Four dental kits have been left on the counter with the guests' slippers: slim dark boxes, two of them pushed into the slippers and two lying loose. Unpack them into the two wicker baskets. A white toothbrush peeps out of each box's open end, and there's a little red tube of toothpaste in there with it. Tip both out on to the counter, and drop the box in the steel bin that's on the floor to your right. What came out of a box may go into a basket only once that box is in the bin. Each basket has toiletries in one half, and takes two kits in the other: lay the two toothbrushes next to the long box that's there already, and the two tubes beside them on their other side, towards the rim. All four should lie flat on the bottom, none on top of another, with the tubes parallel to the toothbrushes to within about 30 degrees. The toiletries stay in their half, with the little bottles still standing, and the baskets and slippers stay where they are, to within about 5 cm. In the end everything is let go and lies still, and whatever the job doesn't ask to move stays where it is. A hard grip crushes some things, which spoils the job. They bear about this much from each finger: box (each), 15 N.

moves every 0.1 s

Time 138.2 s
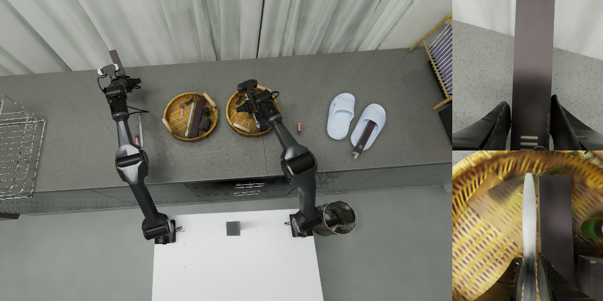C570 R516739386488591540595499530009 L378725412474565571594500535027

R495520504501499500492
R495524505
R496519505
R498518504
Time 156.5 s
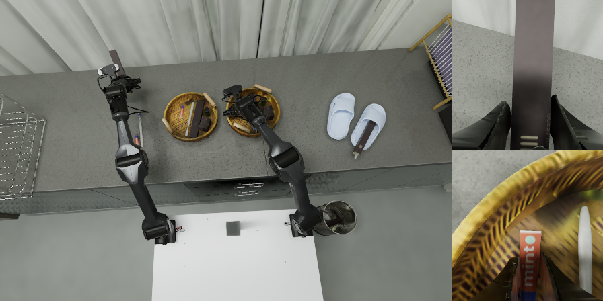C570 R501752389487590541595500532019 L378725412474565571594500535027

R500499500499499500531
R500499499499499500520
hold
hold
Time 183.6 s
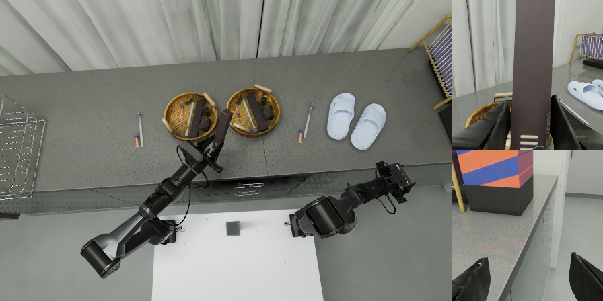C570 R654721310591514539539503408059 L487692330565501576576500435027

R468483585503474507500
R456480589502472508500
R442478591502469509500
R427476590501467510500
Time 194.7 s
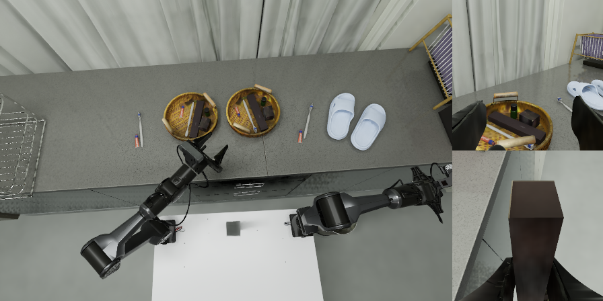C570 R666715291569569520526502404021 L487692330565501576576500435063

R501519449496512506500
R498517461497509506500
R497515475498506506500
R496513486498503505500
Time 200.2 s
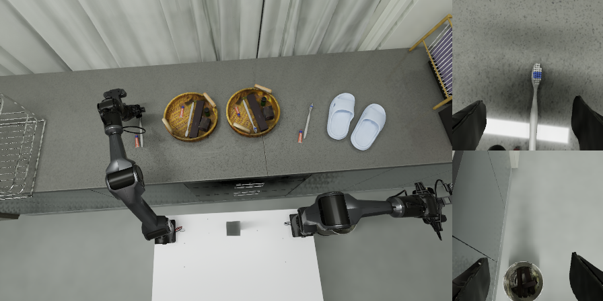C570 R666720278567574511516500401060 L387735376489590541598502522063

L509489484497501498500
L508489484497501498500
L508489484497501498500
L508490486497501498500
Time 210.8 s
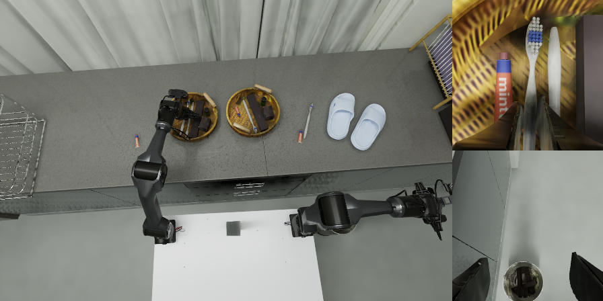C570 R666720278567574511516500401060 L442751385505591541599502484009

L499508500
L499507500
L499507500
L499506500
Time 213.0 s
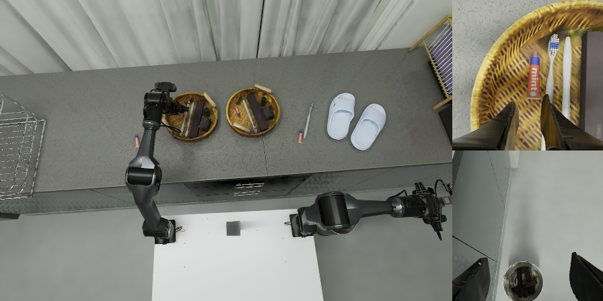C570 R666720278567574511516499401060 L433732381504591541599501489016

L458480478499492500500
L471492483498495500500
L473498482498495500500
L469500481497495500500
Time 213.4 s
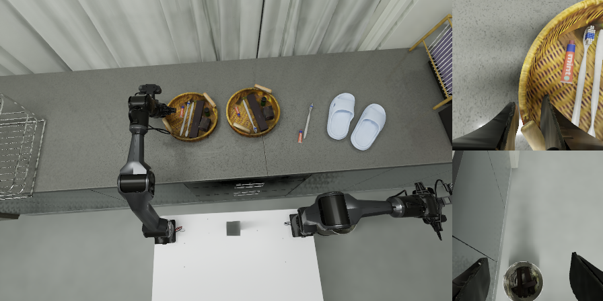C570 R666720278567574511516499401060 L422728375501591541600500497016

L476499485498496500500
L472499485499495500500
L468500483498494500500
L476500486498496500500
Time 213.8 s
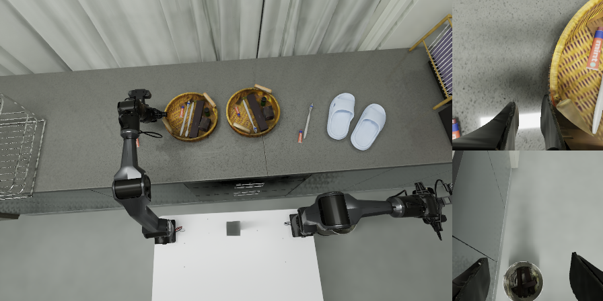C570 R666720278567574511516499401060 L412728370498592539600500503016

L472499486498495500500
L468500483498494500500
L476501485498495499500
L473503483497495499500
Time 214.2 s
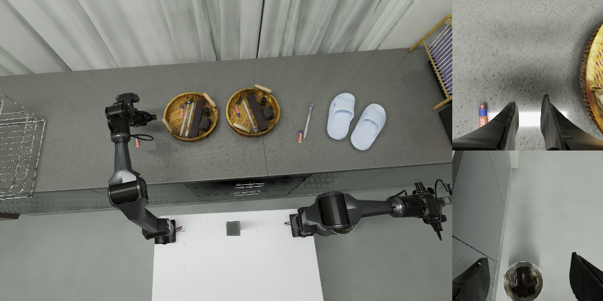C570 R666720278567574511516499401060 L403728365496592538600501509016

L469504482497494499500
L477504485497496500500
L478511486497496500500
L481516488497497499500
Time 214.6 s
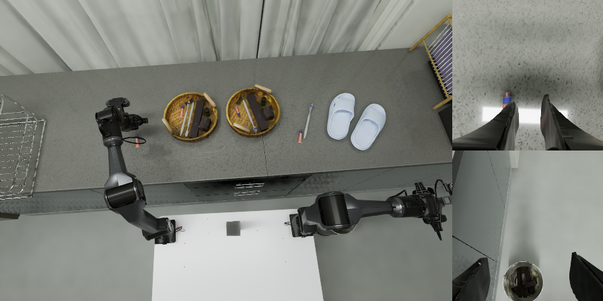C570 R666720278567574511516499401060 L395729360494593536599501515016

L482518489498497499500
L487513493
L492513496
L495513498499499500500
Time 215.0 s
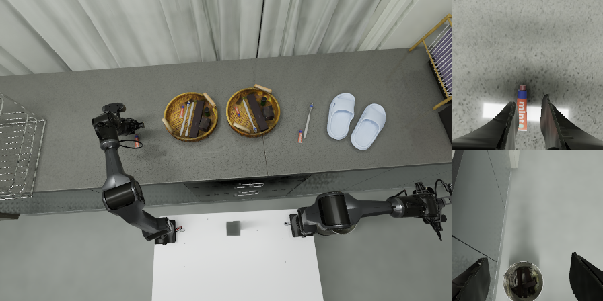C570 R666720278567574511516499401060 L390734358493593535598501517016

L497514498
L497513498
L497512498
L497512498
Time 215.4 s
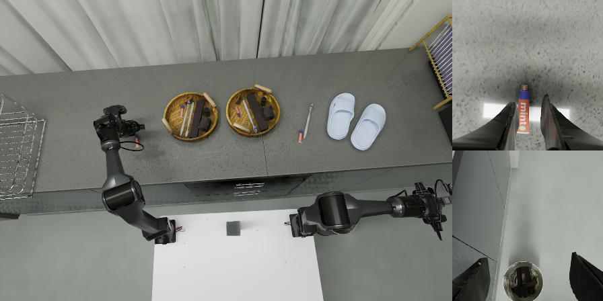C570 R666720278567574511516499401060 L389737357493593535598501517016

L497512498499499499500
L498512498
L499509499
L500506499
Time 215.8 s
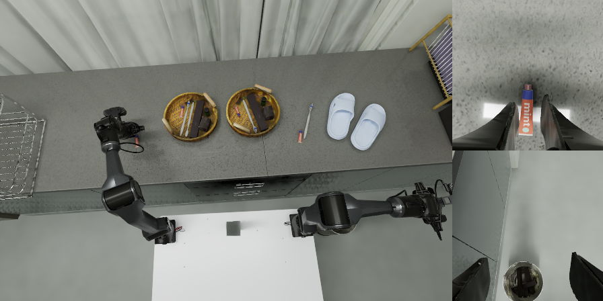C570 R666720278567574511516499401060 L388739357492593535598501518016

L501505499
L501505499
L501504499
L501504499
L501504499
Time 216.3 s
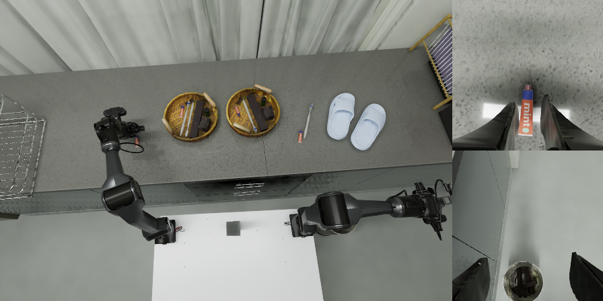C570 R666720278567574511516499401060 L388739357493593535598501518016

L501503499
L500503500
L500502500
hold
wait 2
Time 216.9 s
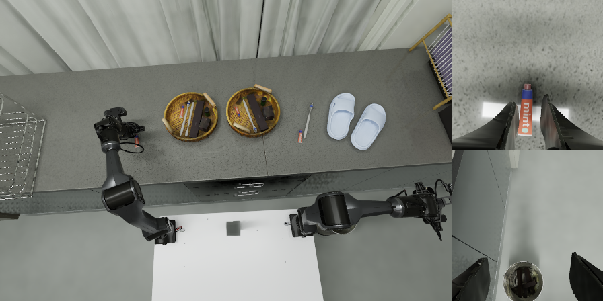C570 R666720278567574511516499401060 L388740357493594535598500518016

hold
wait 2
L500509499500500500520
L499519498500501500520
L499526498500501500510
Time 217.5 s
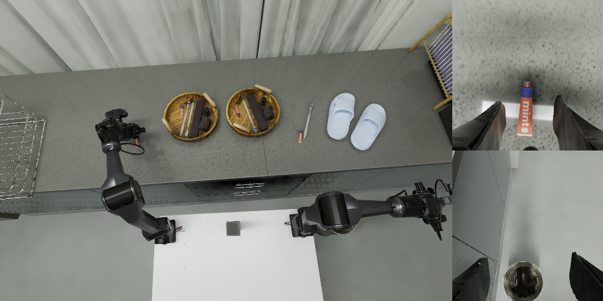C570 R666720278567574511516499401060 L388743356494594534598500518035

L498527499
L498523500501501501500
L498515500
L499512501
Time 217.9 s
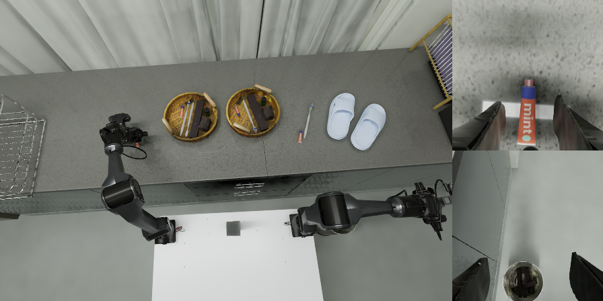C570 R666720278567574511516499401060 L388750355494594534599500516035

L499510501
L499511501
L499511501
L499511501
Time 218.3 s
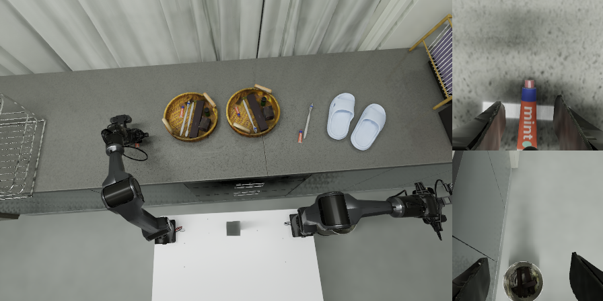C570 R666720278567574511516499401060 L388753355494594534599501516035

L500511501
L500508501
L500505501
L500503500
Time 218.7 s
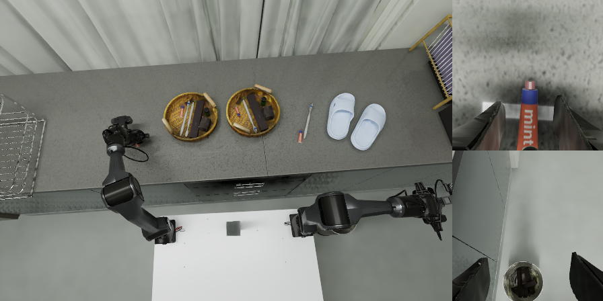C570 R666720278567574511516499401060 L388755355494594534599501516035

hold
hold
hold
hold
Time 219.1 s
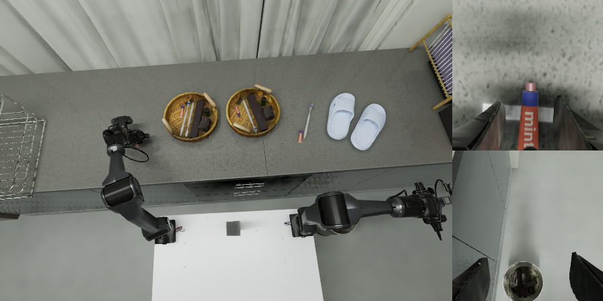C570 R666720278567574511516499401060 L388755356493593535599501516035

hold
L500501499500500500473
L500501499500500500473
L500501499499500499485
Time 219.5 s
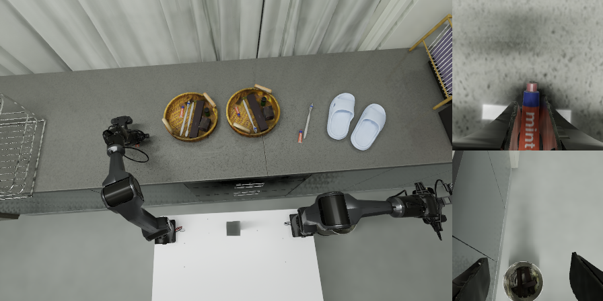C570 R666720278567574511516499401060 L388755356493593535599501517012

hold
hold
hold
L501483499500500500504
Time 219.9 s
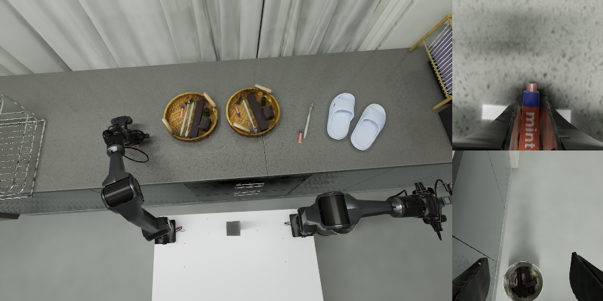C570 R666720278567574511516499401060 L388755355494593535599501516012

L501465498
L500444499502500501500
L498427502505500502500
L507425505506501505500
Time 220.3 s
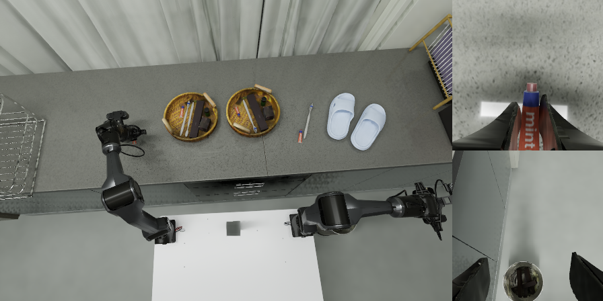C570 R666720278567574511516499401060 L389741355495594535599499515012

L517429507505502507500
L528450511504503509500
L536467514504504511500
L527481512504503509500
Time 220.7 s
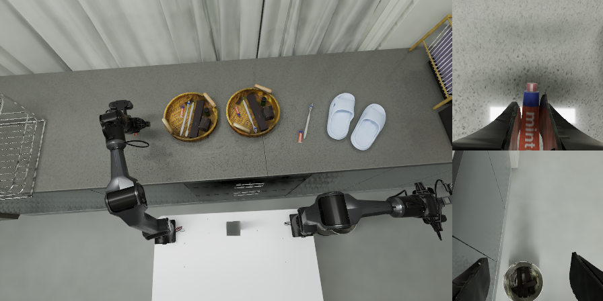C570 R666720278567574511516499401060 L398729359490593536599506511012

L526485514505503509500
L528486516506504511500
L523486515506503510500
L526486518507504510500
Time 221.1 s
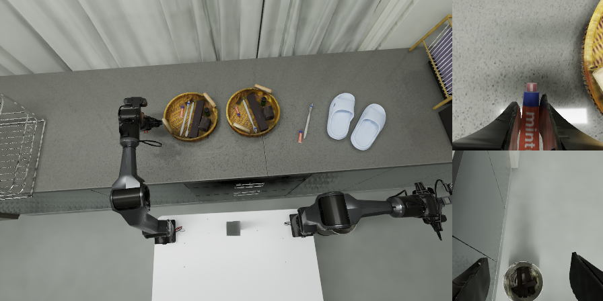C570 R666720278567574511516499401060 L408728361485592537599514506012

L528486520507504511500
L522487519507503509500
L525488520507503510500
L528488521507504511500
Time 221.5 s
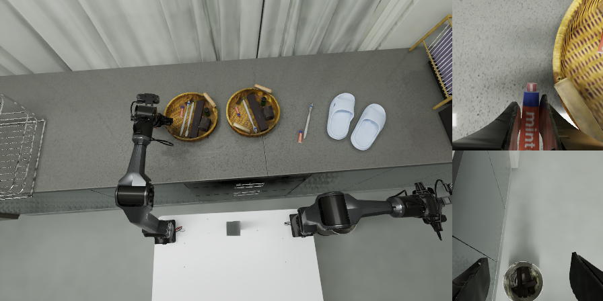C570 R666720278567574511516499401060 L418728366480590539598521502012

L522487518507503510500
L525488518506504510500
L527488518506504511500
L521487516506503510500
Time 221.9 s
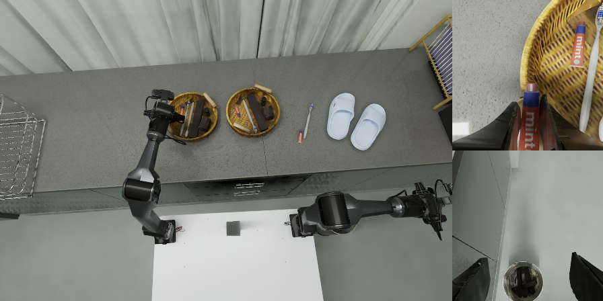C570 R666720278567574511516499401060 L428728371476587542596528496012

L519493515504503510500
L514498514503502510500
L513500513502502510500
L508496510503502508500
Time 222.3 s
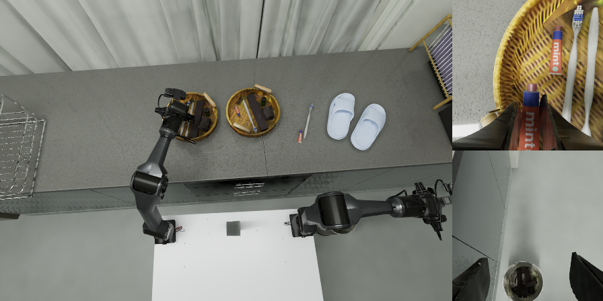C570 R666720278567574511516499401060 L435733374472587540594534492012

L501495508503501506500
L496495507503500505500
L494496506503499505500
L495495506503500505500
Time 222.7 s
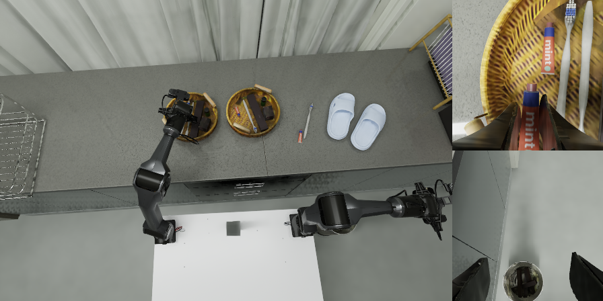C570 R666720278567574511516499401060 L436736374471588538593535490012

L495494506503500505500
L495494506503500505500
L495494506503500505500
L495494506503500505500
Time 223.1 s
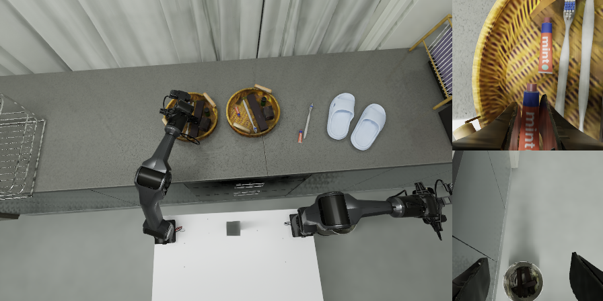C570 R666720278567574511516499401060 L436739374470589536593535489012

L495491505503500505500
L495488505504500505500
L495485505505500504500
L494484505505500504500
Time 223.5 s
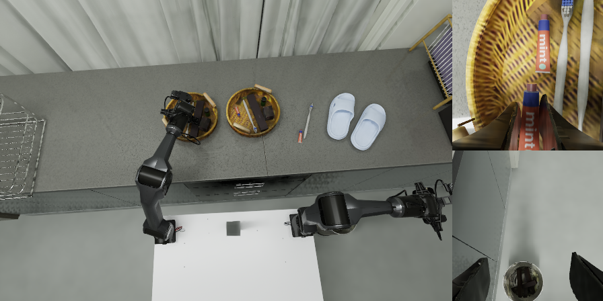C570 R666720278567574511516499401060 L437741375470589535593536489012

L494484505505500504500
L494483505505500504500
L495485504505500504500
L496489502503500503500
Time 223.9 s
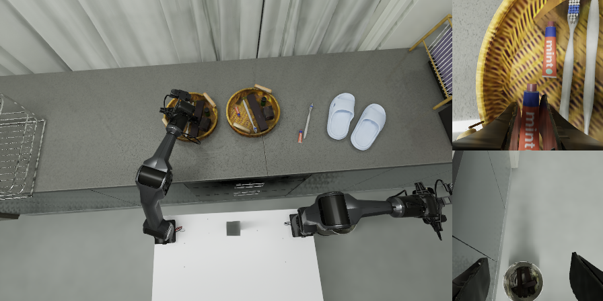C570 R666720278567574511516499401060 L436739376468587537592539489012

L498492501
L499495500
L499497500
hold
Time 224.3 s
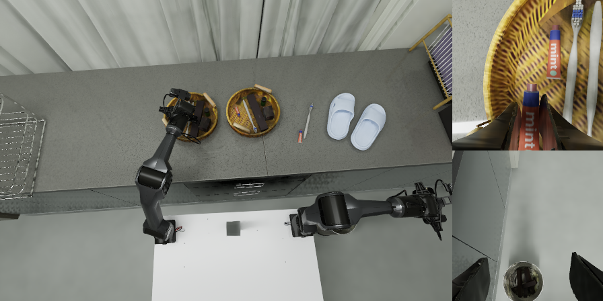C570 R666720278567574511516499401060 L435737376467586538591540490012

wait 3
L498512498498498500500
L497521496497497500500
L496527495496496500500
L497524497496497500500
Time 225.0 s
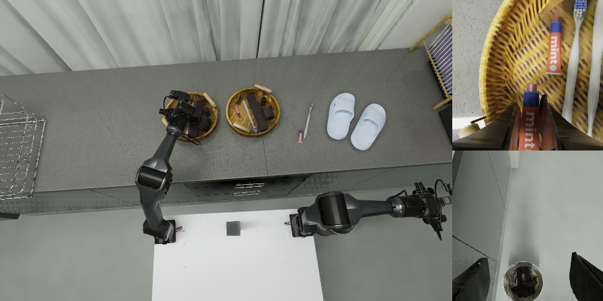C570 R666720278567574511516499401060 L435740375466587536592539492012

L498524499496498500500
L498524500496499500500
L498524499495499500500
L497523499495499501500
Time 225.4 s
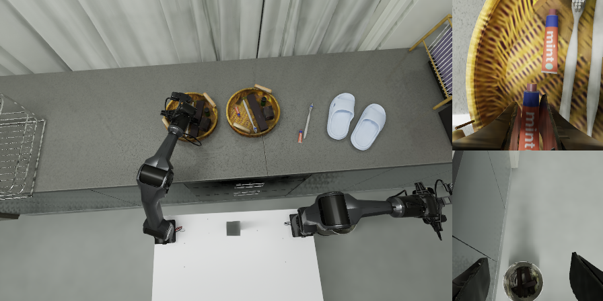C570 R666720278567574511516499401060 L435744375465588534591540491012

L497521499495499501500
L498520498495499500500
L498520498495499500500
L498519498495499500500
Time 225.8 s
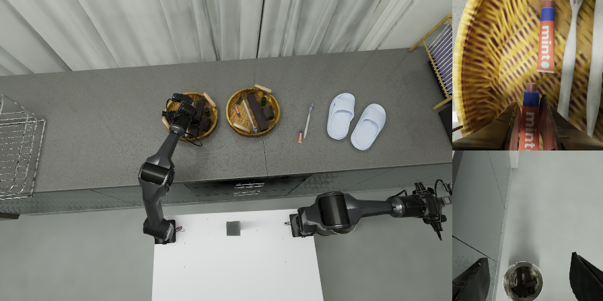C570 R666720278567574511516499401060 L435747375465588531591540490012

L498516498496499500500
L498513498497499499500
L499510498
L499510498
L499510498
L499510498
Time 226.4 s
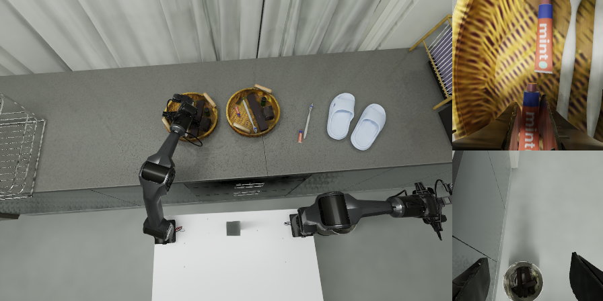C570 R666720278567574511516499401060 L435749375465588530591540490012

L499509498
L499507498
L500504498
L500502499
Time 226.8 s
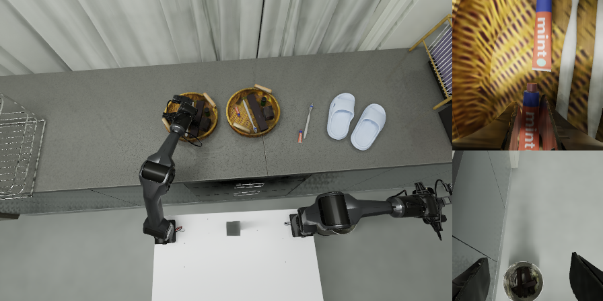C570 R666720278567574511516499401060 L434751374465589529591539490012

hold
hold
hold
L500500500500500500514
L500500500500500500508
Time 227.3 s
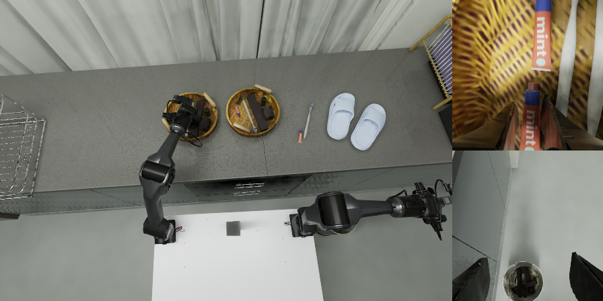C570 R666720278567574511516499401060 L434751374465589529591539490019

hold
hold
hold
hold
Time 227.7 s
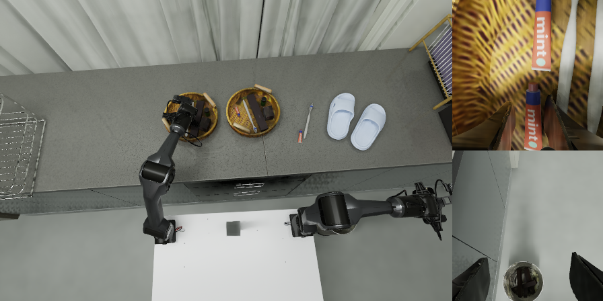C570 R666720278567574511516499401060 L434751374465589529591539490021

hold
L503482498503500500500
L506465496505501499500
L508445491510502494500
L509430487514503491500
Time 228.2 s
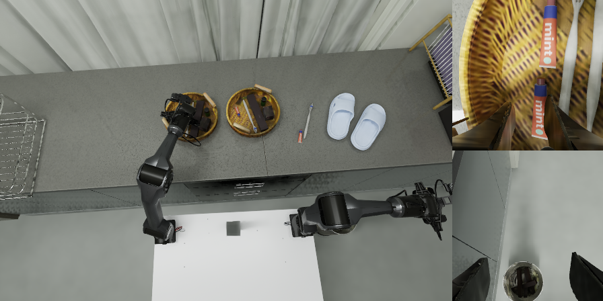C570 R666720278567574511516499401060 L435742373468588534593537492021

L512425484516505487500
L513428483516506486500
L514444481515508485500
L515457482516508483500
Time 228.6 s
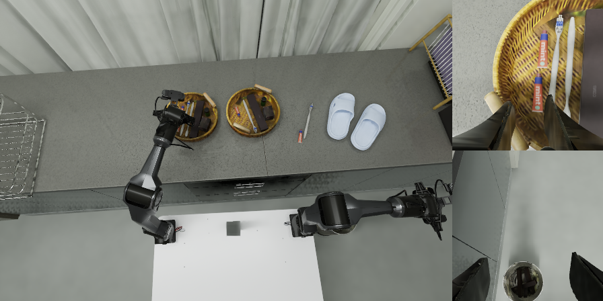C570 R666720278567574511516499401060 L439721366482585549597525492021

L516473484515508483500
L515483489513507485500
L515488493511506487500
L513491498509505490500
